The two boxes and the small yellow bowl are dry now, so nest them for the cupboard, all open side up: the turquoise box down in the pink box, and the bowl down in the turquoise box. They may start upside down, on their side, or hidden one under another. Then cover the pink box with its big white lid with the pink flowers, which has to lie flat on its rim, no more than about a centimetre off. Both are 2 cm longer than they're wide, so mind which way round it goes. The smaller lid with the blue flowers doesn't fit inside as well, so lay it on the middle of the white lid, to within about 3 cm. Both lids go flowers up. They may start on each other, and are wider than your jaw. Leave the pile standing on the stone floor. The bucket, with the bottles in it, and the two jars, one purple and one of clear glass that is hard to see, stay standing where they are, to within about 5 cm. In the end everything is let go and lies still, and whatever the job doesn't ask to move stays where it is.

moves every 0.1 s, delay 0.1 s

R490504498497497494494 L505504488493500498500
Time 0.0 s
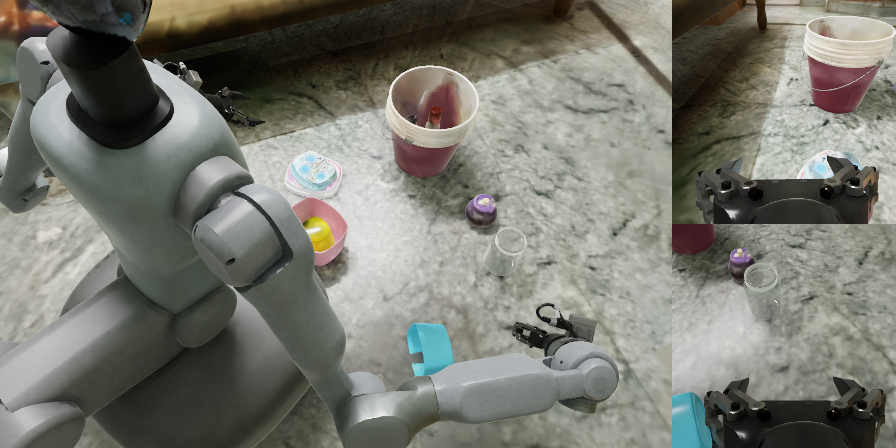C559 R609776347510583555597503477097e506715291 L444772505571555543551500414097e338716400

R480508496495494488494 L511507475487500496500
R472509497495492486491 L515507471485500495500
R472506498496492485493e456502477 L516507470485501495500
R472505498496493485491e455499477 L515508471487501496500
R470507497495492486493 L514510471487501498500e498499504
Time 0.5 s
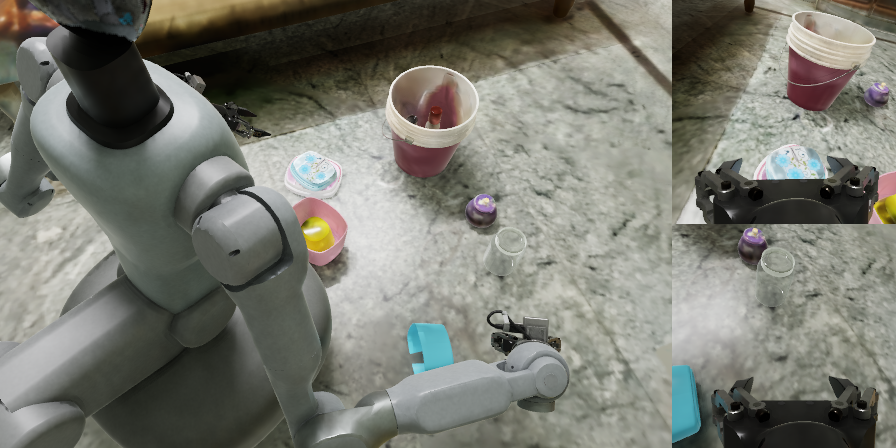C559 R598781344525583549597477490086e488717284 L450777491576559528550475417097e340718399

R470506498496491486490 L515510470487502499500e496498508
R470505497497492486493 L513511472489502500500
R470505496498492486490 L514511472491502500500
R469506496498492486493 L514511472491502501500e499500507
R469507495498492486489 L515512472492502503500e492495517
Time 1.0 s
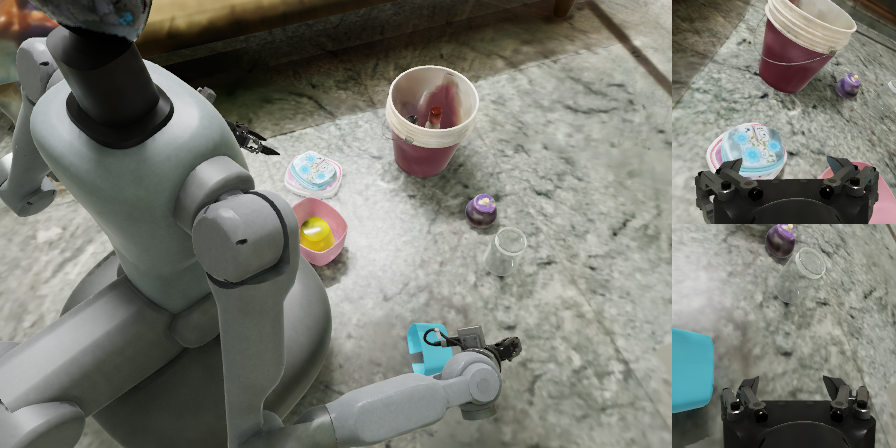C559 R585783342538578549588454506074e468715277 L456782478577563514548459422097e340718401

R468506496499492487492 L514513472494503505500
R467508497499492488488 L515512470496503505500
R468508497500492487492 L514512471497503506500
R468509497501491487488 L515512470498502507500e494492534
R467511495501492488491e477479488 L514513472500502508500
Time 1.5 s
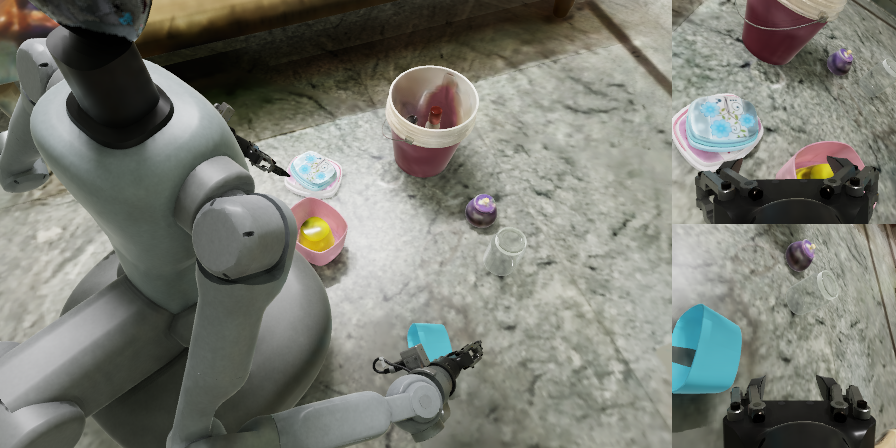C559 R570785340550566556568430521057e447708274 L463790463569572507551458425097e337715415

R467513495502492488487e484478486 L515513469501502509500
R466515496502491488490 L516512470501502509500e511501531
R469516496504492488486 L516511471502502509500e516504531
R470518496505493488490e505490490 L514513473504501510500
R473522495506494488494e516494488 L515513470504501511500
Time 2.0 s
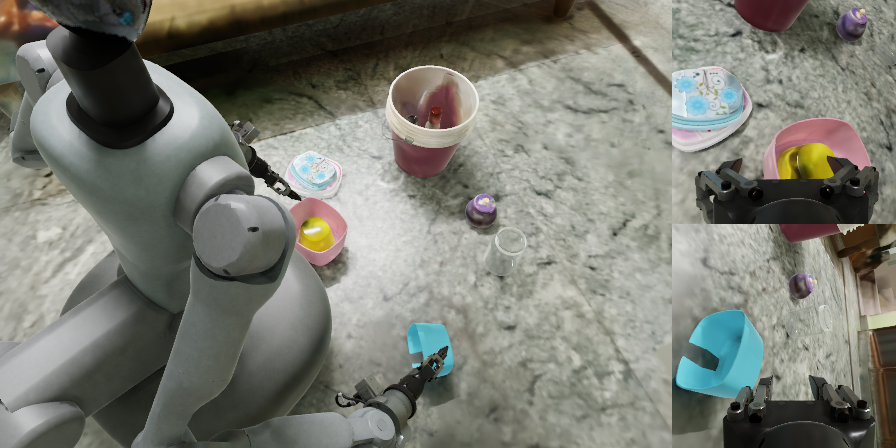C559 R556789338557547567544413523038e441702271 L470797450555583509557471423097e342716427

R473526497506493489500 L516513469504501511500e534515517
R484519498503496495500 L511507483503501506500e521506518
R489518499504498496500e518508500 L509507484503500506500
R492514501506497492500e524513503 L506510486505499508500
R488521501505497494500 L511508478503500506500e526512500
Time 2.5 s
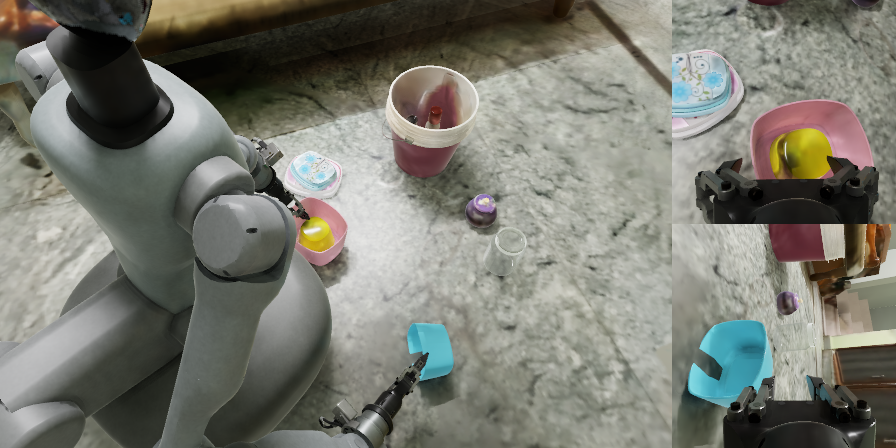C559 R549795338558531575528406517036e447704270 L474801441542589515560485422097e354722431

R493514498502499497500 L504506491502500504500e516502514
R496513499502499498500 L505504494502501504500
R498510501504499496500 L503506493503500505500
R498512502503500497500 L506505489502500503500e517504507
R498511500502500498500 L503504492501500503500e514499516
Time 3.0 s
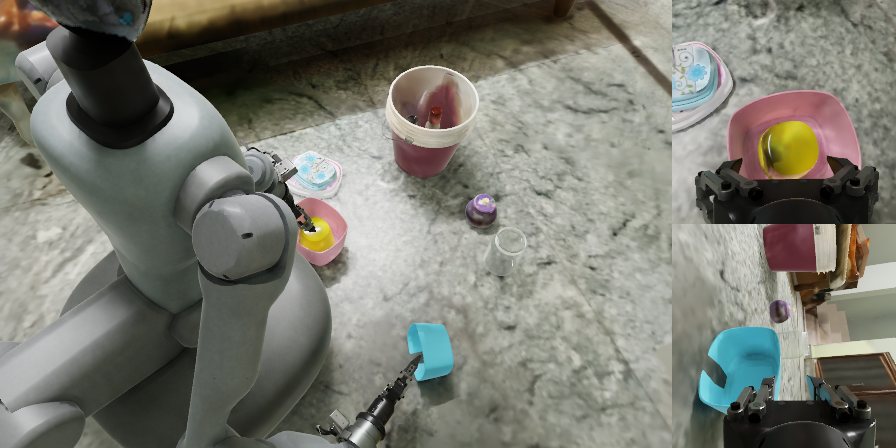C559 R546802339559520578520403510036e455712275 L477805434534592519562493422097e364726432

R498509500502500498500e513508506 L502503497502500503500
R498509501502500498500e514508506 L503503495502500503500
R497509501502499498500 L504504493e515500511
R498508501502499498500 L504503494501500502500e516497518
R499506500 L501502500502500502500
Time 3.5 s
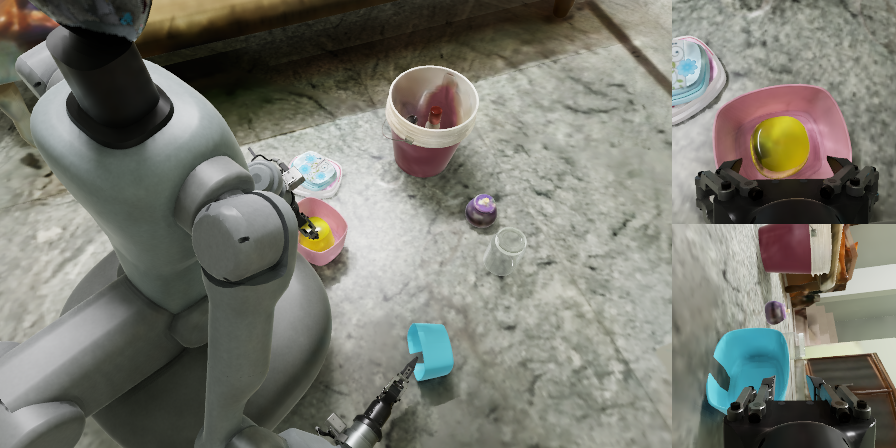C559 R546805339559514579516401506036e460716279 L479806432530593521562498422097e369726436

R500503499 L501501498
hold
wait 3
L502502501500494500500
L504504502500488500500
R508500511 L505511502500486500500e515506493
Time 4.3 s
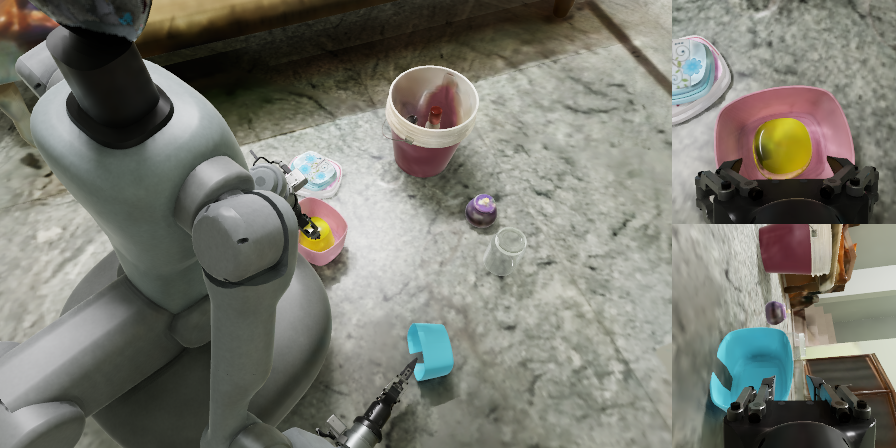C559 R546806339559514580515401506036e462717281 L480807432528593525569499428097e374727436

R517501521 L504517505500486501500e516505495
R522498527 L505526509501492501500
R521499525 L507533509
R513500516 L502525509
R508499509 L500513505
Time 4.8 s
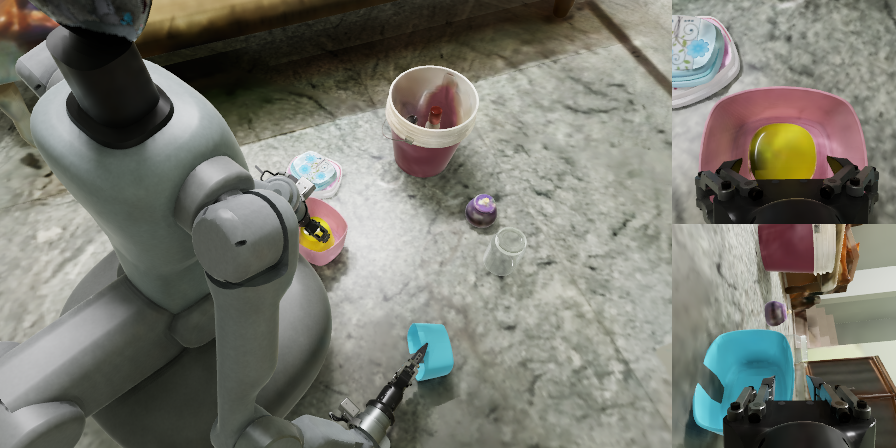C559 R553806349558514580515401506036e464720283 L482817435524593529578500437097e379729434

R504501505 L502507502
R503500503500500500463 L502504501500501500460e504498507
R502500501500500500463 L501501500500501500460e503498507
R501500500500500500476 L501500501500500500460
R501500500500500500494 L500501500499500500460
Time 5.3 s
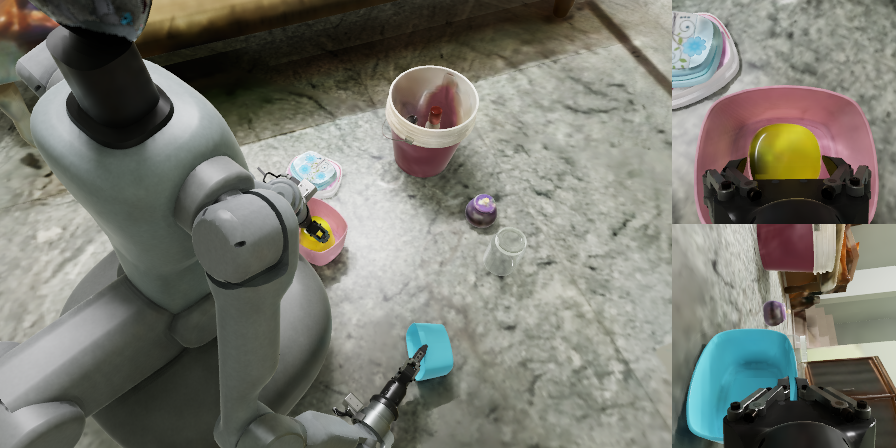C559 R555807351558514580515401506004e465720284 L483820436523593529577500437087e381729435

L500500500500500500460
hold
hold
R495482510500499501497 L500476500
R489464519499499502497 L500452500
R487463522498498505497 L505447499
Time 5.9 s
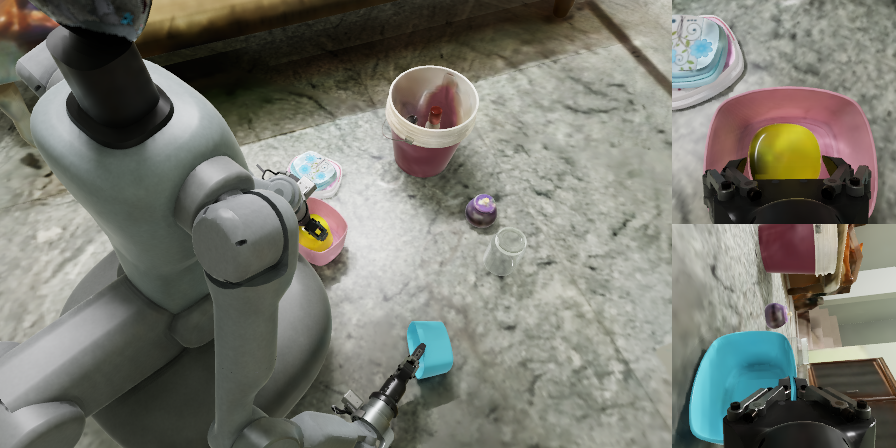C559 R553804353557517580518402508004e462718281 L482815436522593529577502437087e380728436

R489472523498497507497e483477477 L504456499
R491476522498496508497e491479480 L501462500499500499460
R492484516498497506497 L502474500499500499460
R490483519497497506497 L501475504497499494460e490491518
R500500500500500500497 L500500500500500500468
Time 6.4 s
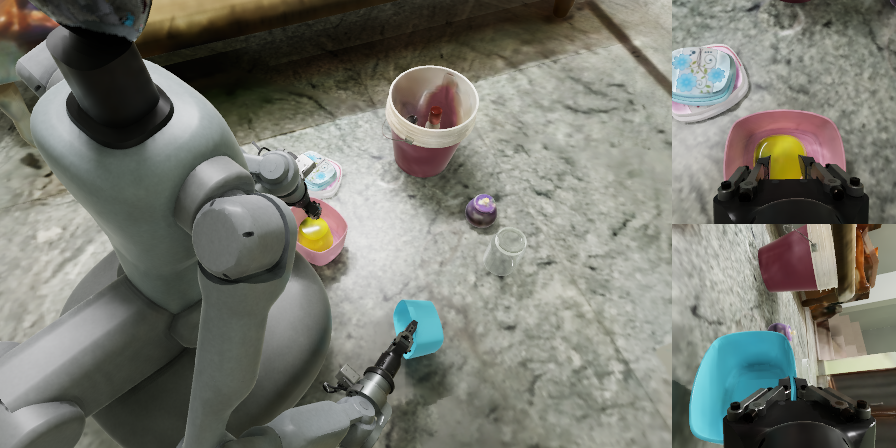C559 R547794362550529581530406515004e454708272 L483796435524593527578498437023e379728437

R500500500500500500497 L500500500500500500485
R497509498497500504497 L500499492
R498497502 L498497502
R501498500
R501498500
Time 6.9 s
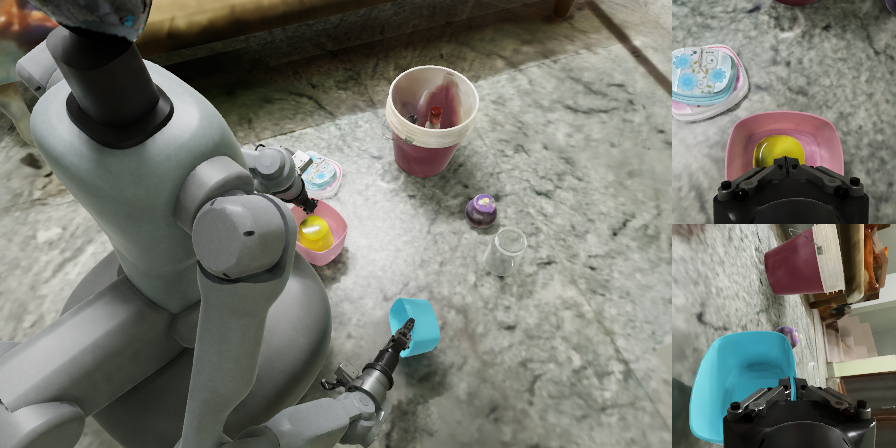C559 R546794363549531581532407516004e453707271 L482795436525593526578497437000e378726441

R501498500
R501499499
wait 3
L499504499500499500540
L499508498500499500540
L498511498501499501540
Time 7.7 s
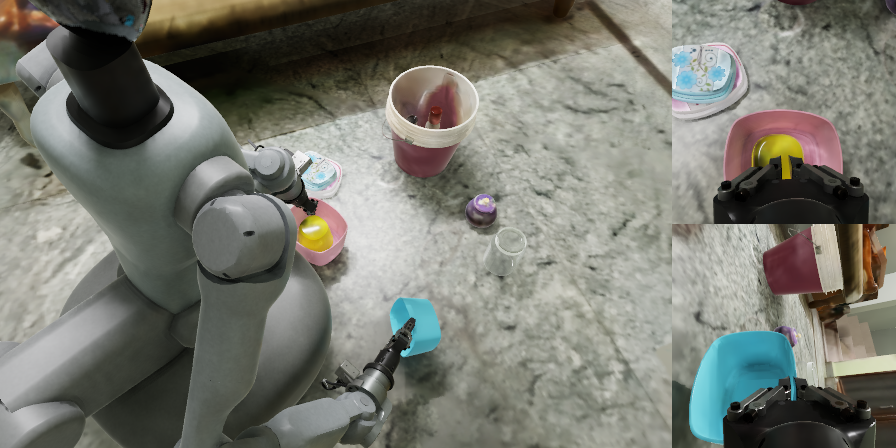C559 R546794363549531581532407516004e453707271 L482796435525593526579496438018e378726440

L497512497501499501540
L497512496500499501540e502499502
L496511498501499501540e502499503
L497510500501499501528
L497511499501499501514
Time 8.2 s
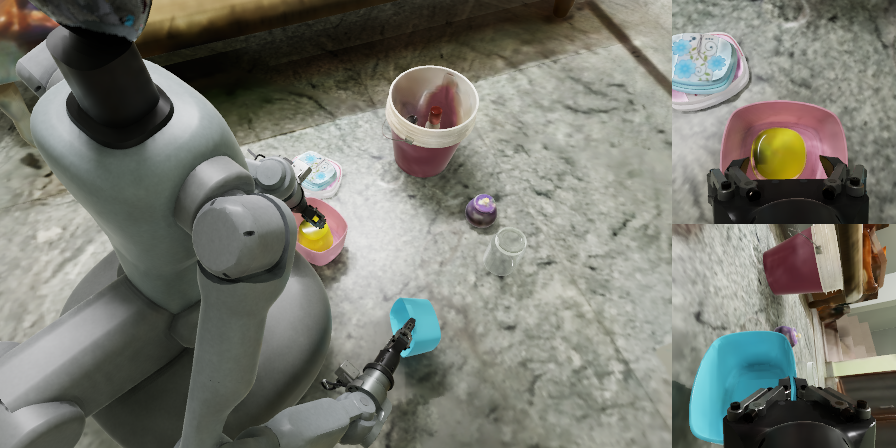C559 R546794363549531581532407516004e453707271 L481801434524593527580497440086e378727440

L498511498501499500505
L497510497501499501500
L497509498
L498508498500499501500
L497508498
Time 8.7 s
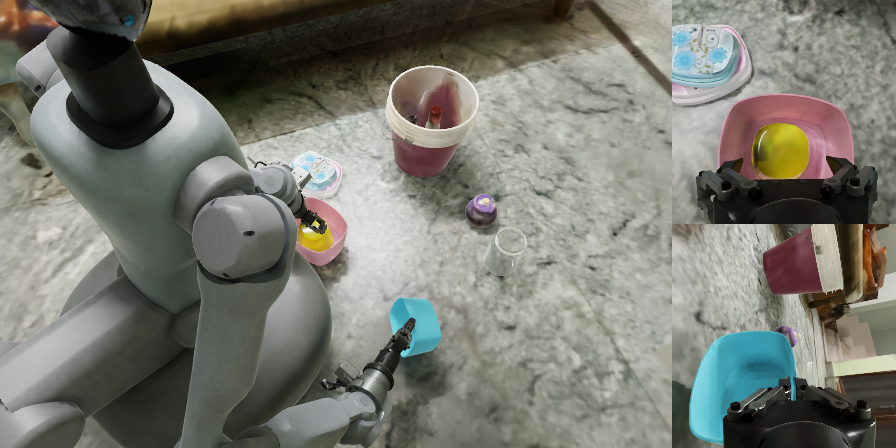C559 R546794363549531581532407516004e453707271 L480806433522593529582499442095e378727438

L498508498501499500500
L499506499e499503491
L499503498e499502493
hold
hold
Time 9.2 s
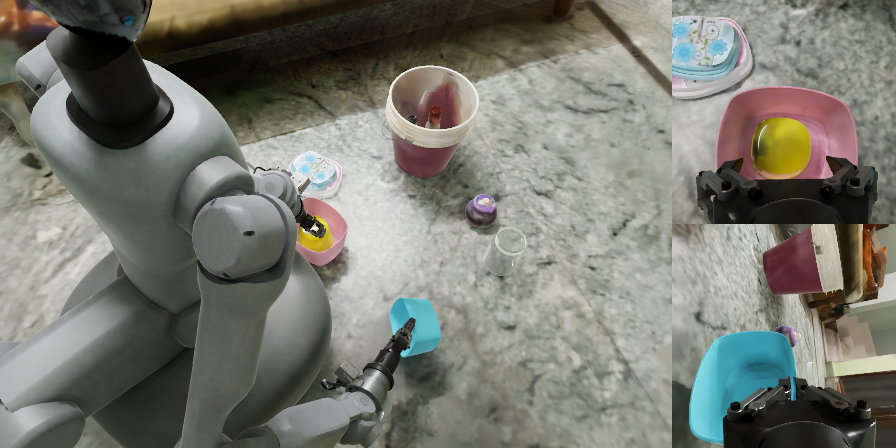C559 R546794363549531581532407516004e453707271 L479808432522593529582499443095e378728436

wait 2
L502511506500503501500
L505522510501507501500
L504528512501506501500
L502530510501503501500
L502521508
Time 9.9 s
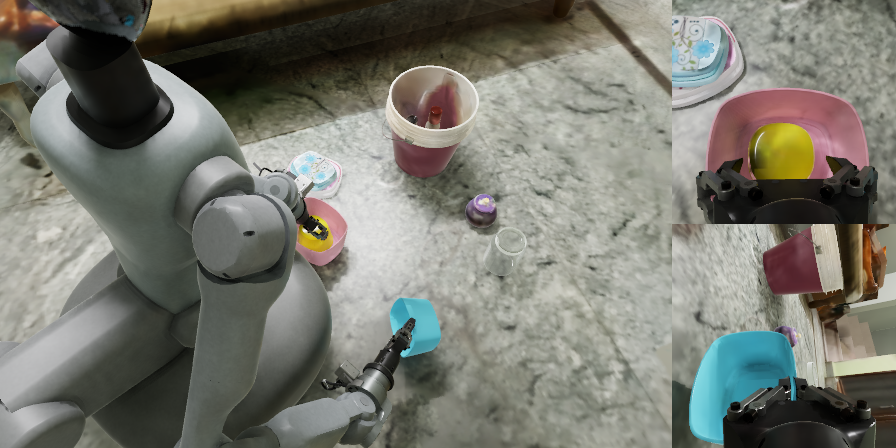C559 R546794363549531581532407516004e453707271 L482818436524593528578499437095e380727438

L501512504
L502504501500500500460
L500501500500500500460
L501500499500500500460
L501500500500500500460
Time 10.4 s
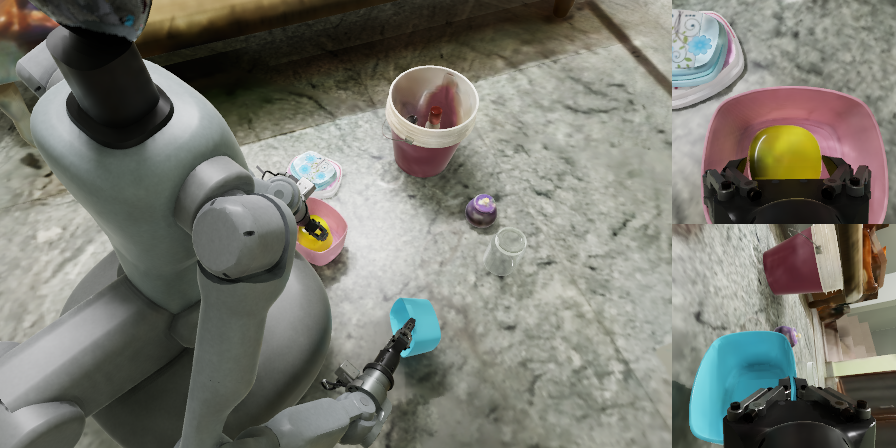C559 R546794363549531581532407516004e453707271 L482821437523593528578500437087e381727438

L501500500500500500460
L500485500
L500470499
L503461500
L503473500
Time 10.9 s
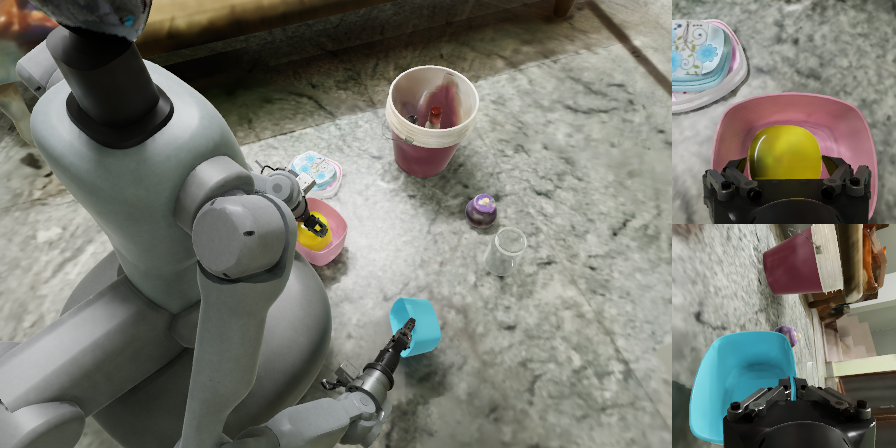C559 R546794363549531581532407516004e453707271 L482813437522593529578501437087e380727439

L502473500
L499467501
L502461501
L503473501
R494494507 L500474505497500494490
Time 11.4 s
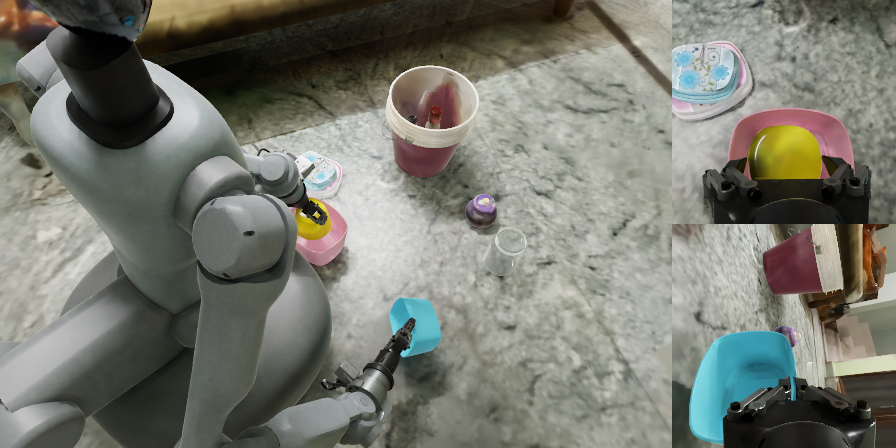C559 R546794363549531581532407516004e452707271 L482797437523593528578500437087e377725442

R488487515 L495469509494499490490e472483523
R488486515 L495472510495498491490e476483523
R485487520499499503497e496490493 L499472509494498489490
R482488524497498506497e497488490 L498470511491498485490
R478484530496495508497 L494470517490497483490
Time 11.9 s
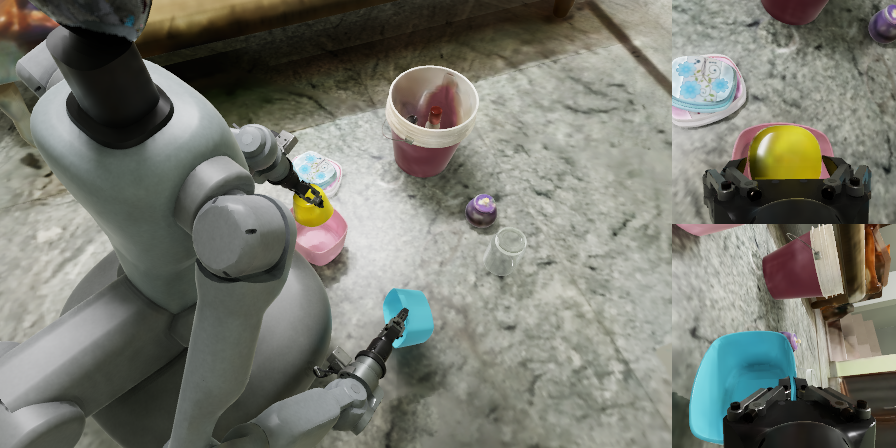C559 R540789370547536580537409519004e449704269 L480783442541590518577476441087e363716450

R480484530496495510497 L495472517490497483490
R481485531496495510497 L496476518490496484490
R481487531496495509497 L496479519490496484490
R481488531496495509497 L495483520490497484490
R481489531496496510497 L495485522490497485490
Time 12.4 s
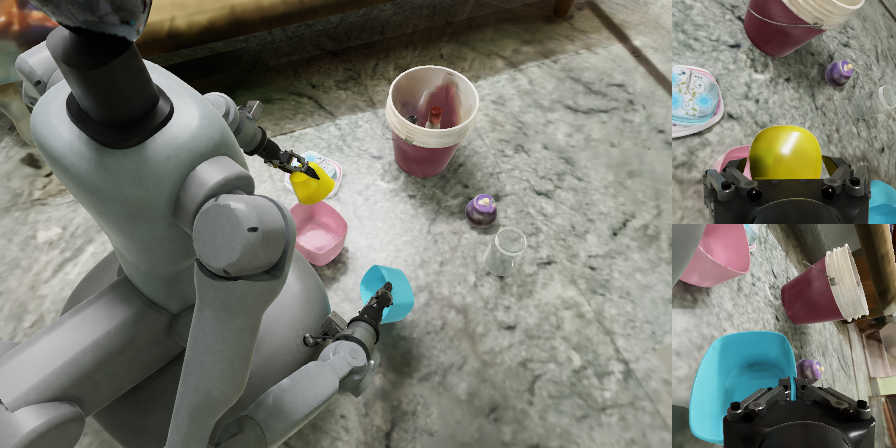C559 R530785384533551579551420531004e450702267 L480771450567574504566442453087e342700455

R482488533496496509497 L495489523491496485490
R481489533496495509497 L496491523491496485490e481482495
R481491532496495509497 L495495521490496486490
R481492531496496509497 L496494523490496485490
R480493532497496509497 L496496522490496485490
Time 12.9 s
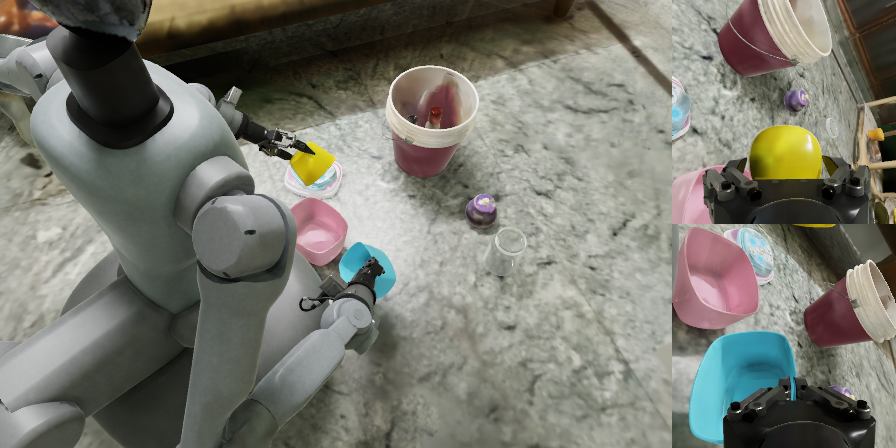C559 R522782397519562576561432540004e454706270 L480765458585553497549419468087e333691454

R480493533497496509497 L495499522490496485490
R481495532496496509497 L496499519489497485490
R480495532496496509497 L496500518489496485490
R480496532496496510497 L497500517490496485490
R479497532496495510497 L497501514490496485490
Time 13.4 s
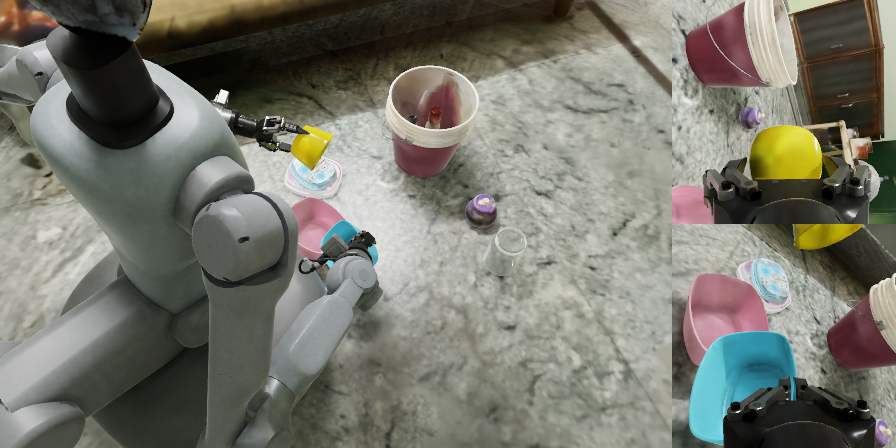C559 R511781414501571570570449550004e462717281 L479761467598521494520403490087e333696449

R481499532496495510497 L498501513490496485490e512526484
R480501531495496511497 L498501510489497485490
R480502530495496512497 L498502508494498492490
R480502531495495512497e529516535 L499504505
R481505530494495513497e533514537
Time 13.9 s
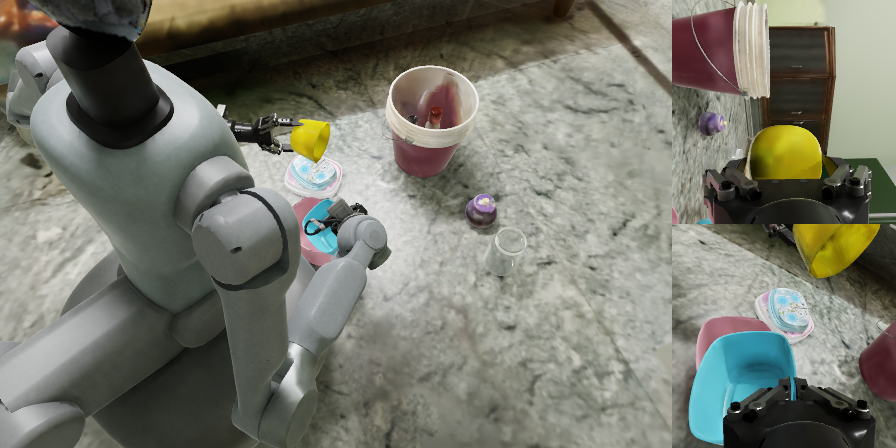C559 R502781429481575563575469559004e473727299 L479760470600501497501400503087e338705444

R481508528493494513497
R482512525492494515497
R483513524492493516497
R488516518492494516497e540499536 Le500496507
R490518513491494516497e543495531 Le500495507
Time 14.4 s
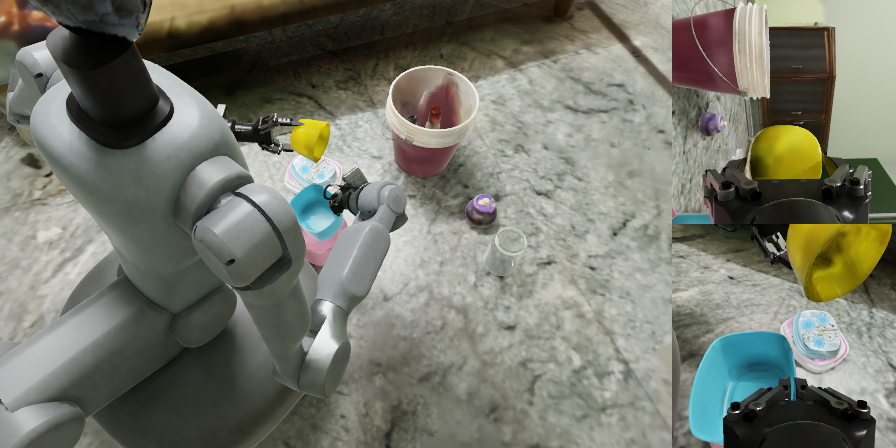C559 R493785441456574552572495569004e486732317 L479760471600501497501400503087e338705444

R497530501492495510497
R499533499495497506497
R497533497497499504497e514496505
R498526500e515495501
R500525494
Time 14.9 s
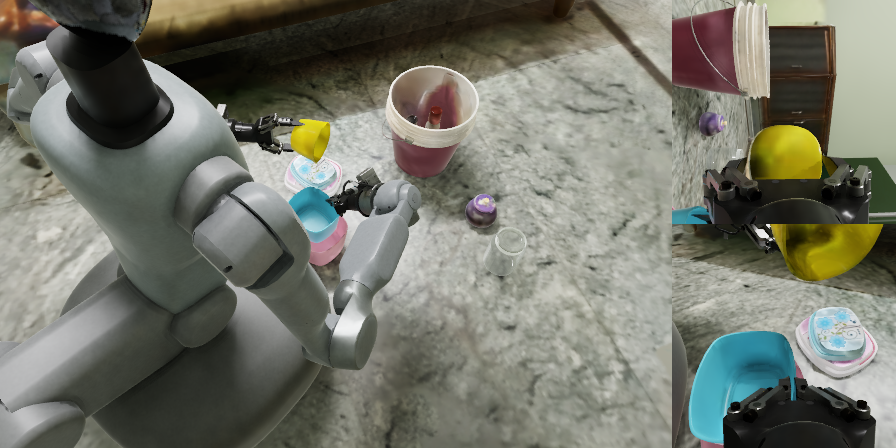C559 R492799444444570544569510572004e497730326 L479760470600501497501400503087e338704446

R498514496
R499510499
R498510501e508497502
R498511499e509497501 Le500496506
R500510497 Le500496506
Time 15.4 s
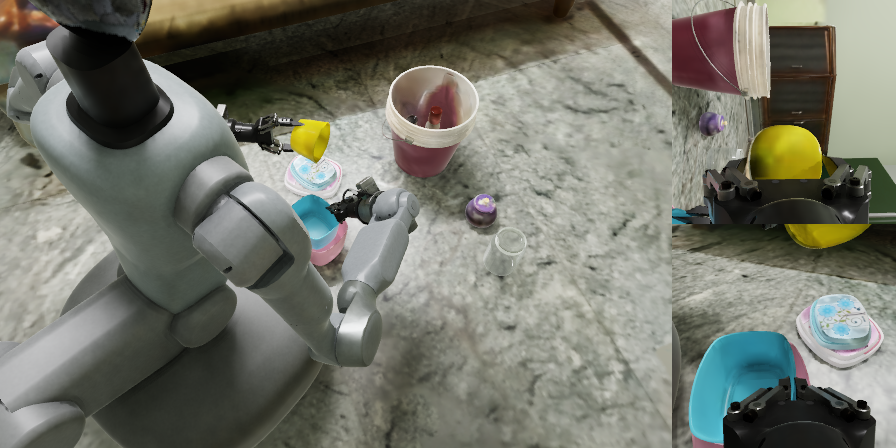C559 R491805444443570544569511572004e499730326 L479760471600501497501400503087e338704446

R500509497
R499507499
R498507500
R498507500
R499504500
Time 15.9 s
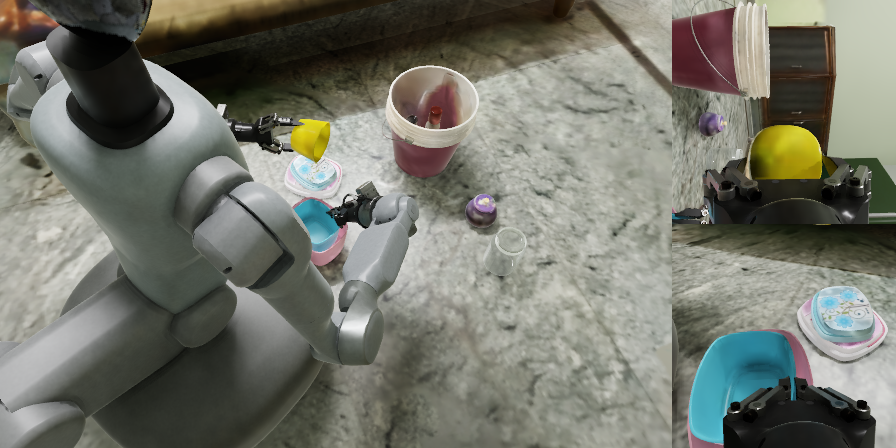C559 R492809443443570543569511572004e500729327 L479760470600501497501400503087e338703447

Re506498501
Re506498500
R500501498
hold
hold
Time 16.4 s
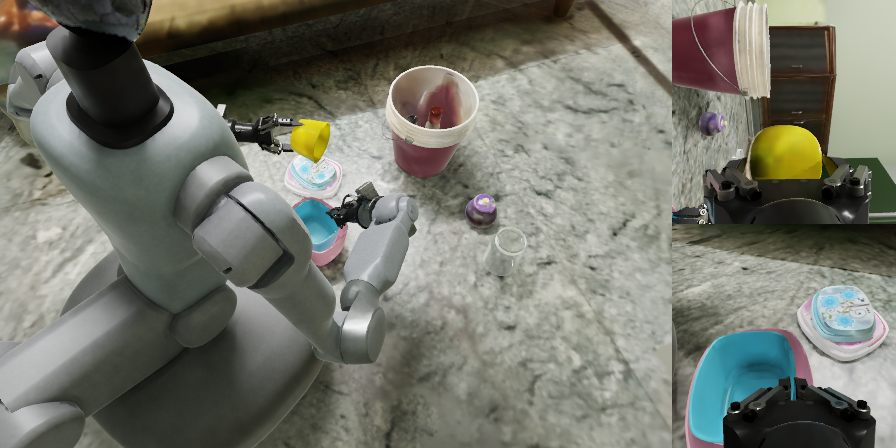C559 R491810443443570543568511572004e501729327 L479760470600501497501400503087e338703447

hold
R500506500
R499511500
R498514501
R498513501
R499510501
R499508501
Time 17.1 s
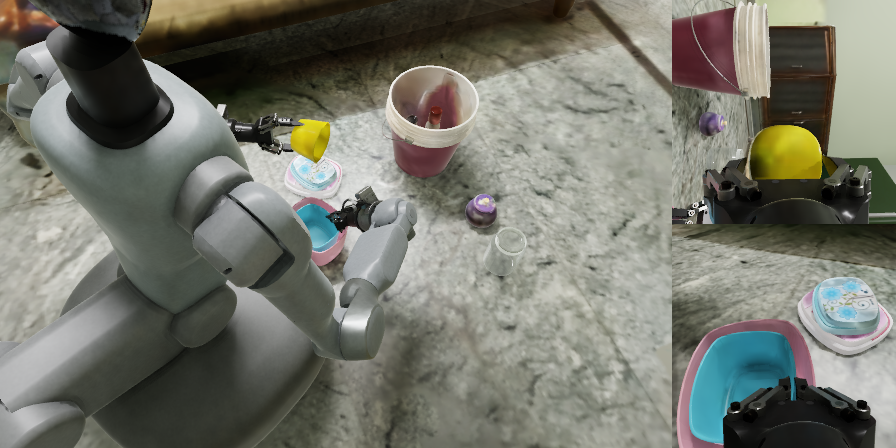C559 R491815443443570543568511572004e501729329 L479760470600501497501400503087e338703447

R499504501
Re505498500
R499500500500499500514e505498499
R499501497500499499511
R504486494500500500508
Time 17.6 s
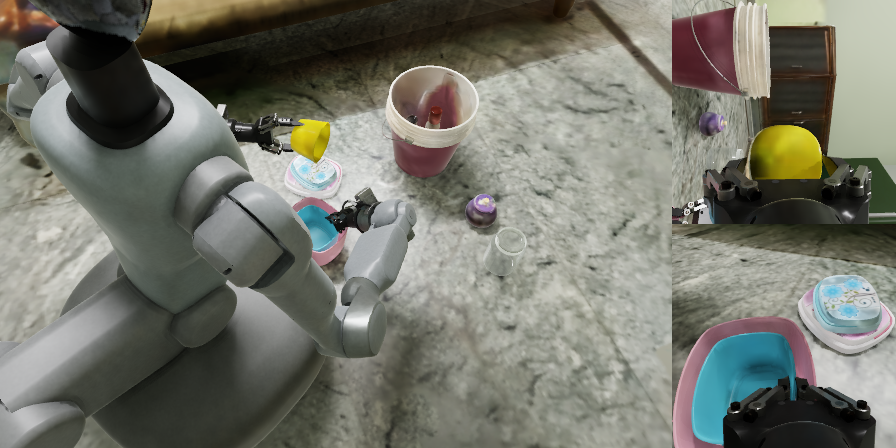C559 R491816443443570543568511573012e503728328 L479760470600501497501400503087e338703447

R508471491
R514455494503498501500
R514446496505495503500
R514443501508492505508
R512443507510491506508
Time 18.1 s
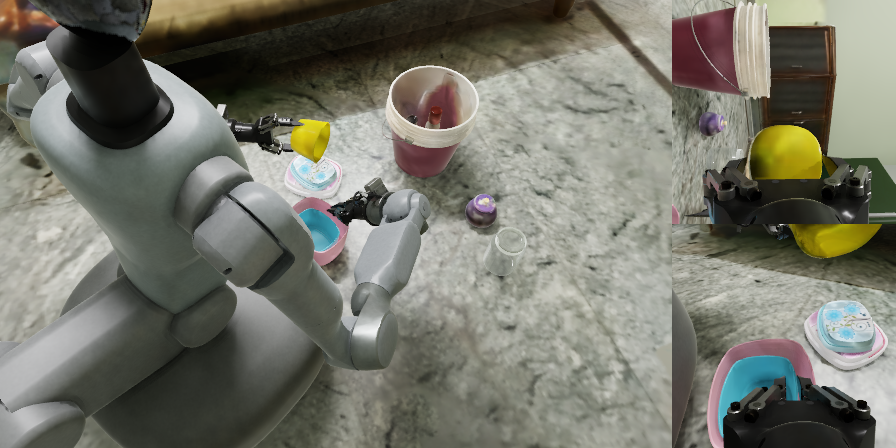C559 R494794441436564542561510578015e509725325 L479760470600501497501400503087e338703447

R508445510510491506512
R504445513510490506508e528484513
R500446517511489507513e530483518
R497453514510488507510
R488464514509489508507
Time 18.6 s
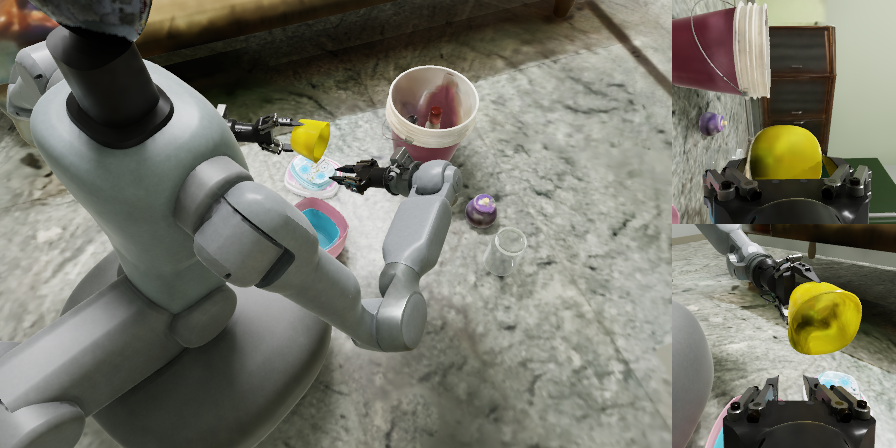C559 R495765448420546538544501590033e519720332 L479760470600501497501400503087e338703447

R482469517509490507500
R488484510505494504500e510492514
R496496504e511492503
R501506497
R500503499
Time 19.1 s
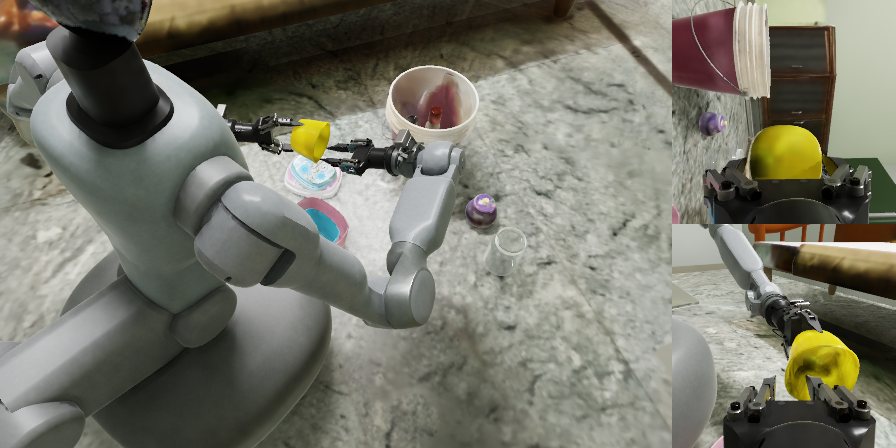C559 R490756452414538534535496594035e522717339 L479760470600501497501400503087e338703447

hold
hold
R491504505499500501500
R482508509498499502500
R476510511498498502500e503497512
R476510512498498502500e506494511
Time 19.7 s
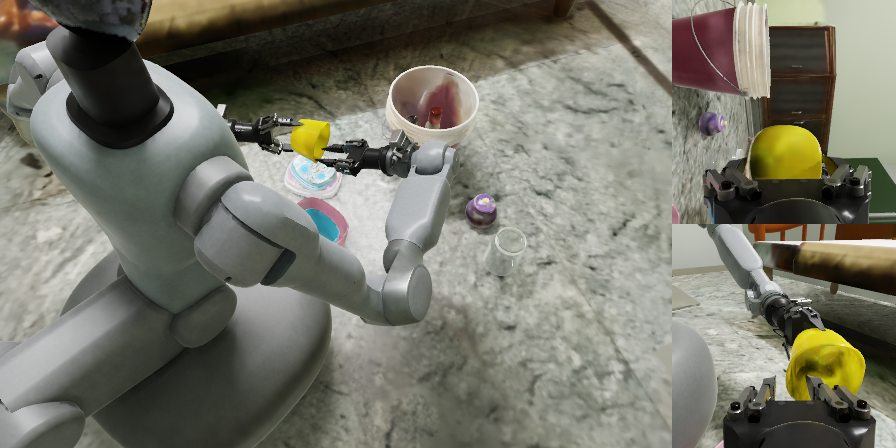C559 R485759456413536533535498594035e521718341 L479760470600501497501400503087e338703447

R484509504
R490506501
R496502502500500500465
R498501501500500500465e506495499
R499501500500500500476e506495499
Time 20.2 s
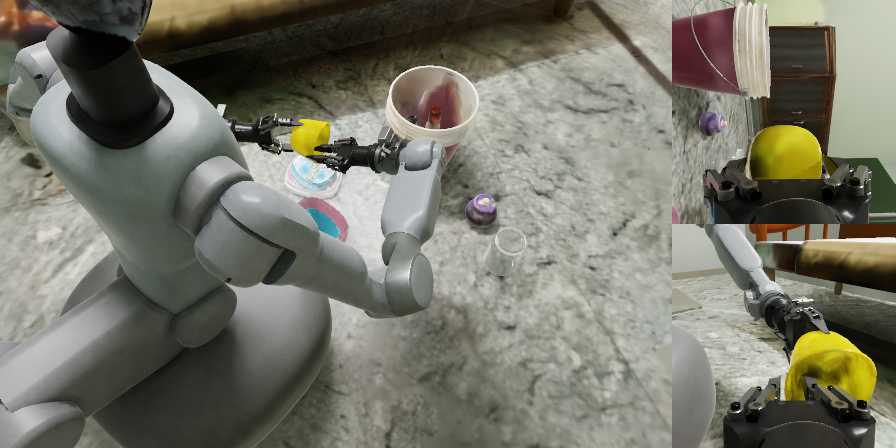C559 R480761458412536532534500594009e523716344 L479760470600501497501400503087e338703447

R500502498500500500492
R500501499500500500492
R500501499500500500492
L500500501500499500514
L500500501500499500510
